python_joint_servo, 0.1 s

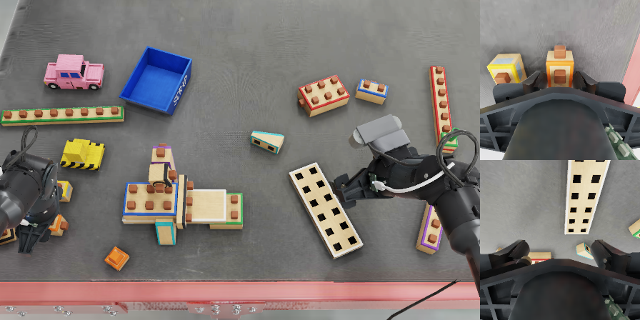R joints -4 76 -55 17 45 -33, 329 -256 132, 46 18 -87, -37 93 0, 83. L joints 0 96 -58 18 57 -96, 298 326 25, 3 25 -97, -99 13 0, 31. Camera -6 -4 840, 46 -5 -88, -4 -100 3
right.servo_j([-0.071, 1.334, -0.958, 0.290, 0.779, -0.573])
right.gripper.move(0.083)
left.servo_j([-0.008, 1.677, -1.020, 0.305, 1.001, -1.672])
left.gripper.move(0.031)

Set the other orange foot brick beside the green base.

right.gripper.move(0.085)
left.servo_j([-0.019, 1.567, -1.086, 0.285, 1.098, -1.626])
left.gripper.move(0.000)
